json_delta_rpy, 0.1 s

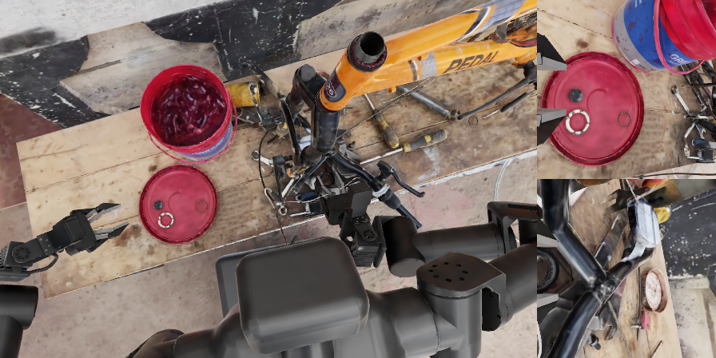R 287 -155 47, 83 11 -54, 3 -99 -15, 44. L 283 360 124, 29 -66 -69, -95 -24 -17, 37. Camera 165 24 969, 16 -3 -99, -19 -98 0

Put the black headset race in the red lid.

{"right": {"position": {"x": -4.3, "y": -0.3, "z": 4.1}, "grip": 0.00}, "left": {"grip": 0.36}}
